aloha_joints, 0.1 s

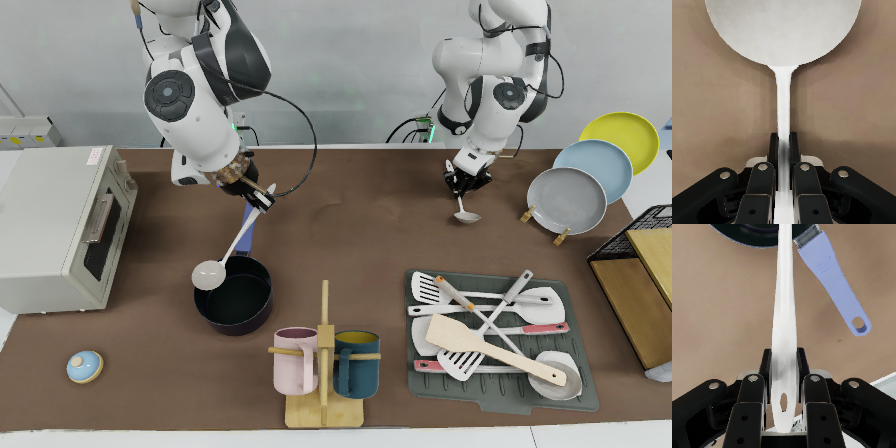R joints 13 12 3 -91 14 95 58, 548 -177 235, -21 19 -96, -68 -73 0, 20. L joints -12 -20 -4 -161 -5 142 -8, 350 341 23, -3 -3 -100, 1 -100 3, 10. Camera 1056 -53 883, -58 4 -82, 3 100 2
[-0.205, -0.346, -0.066, -2.818, -0.085, 2.478, -0.142, 0.11, 0.223, 0.217, 0.058, -1.591, 0.248, 1.661, 1.011, 0.23]

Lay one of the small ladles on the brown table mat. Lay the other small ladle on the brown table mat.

[-0.209, -0.352, -0.066, -2.847, -0.091, 2.506, -0.119, 0.00, 0.223, 0.217, 0.058, -1.591, 0.248, 1.661, 1.011, 0.00]
